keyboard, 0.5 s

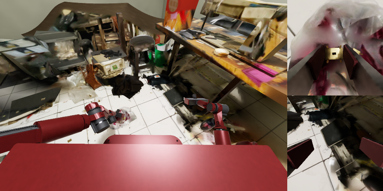R 432 729 529, 1 69 73, 100 -1 -1, 92. L -261 984 491, 10 92 39, 97 0 -23, 33. Base. Camera 1050, 0 79 61, 100 -1 0

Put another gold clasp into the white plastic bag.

L> d1 f21 w2 x15
